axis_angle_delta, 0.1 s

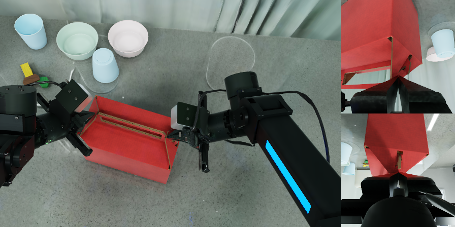R 400 -60 198, 3 77 -64, -100 5 1, 0. L 448 122 197, 51 -58 -64, 74 67 -1, 0. Camera 168 6 853, 40 -9 -91, -2 -100 8

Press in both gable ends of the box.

right position: 0.1 0.0 -0.3; rotation: -0.92 0.04 -0.38 0.7
left position: 0.0 0.0 -0.1; rotation: 0.07 0.76 0.64 0.4
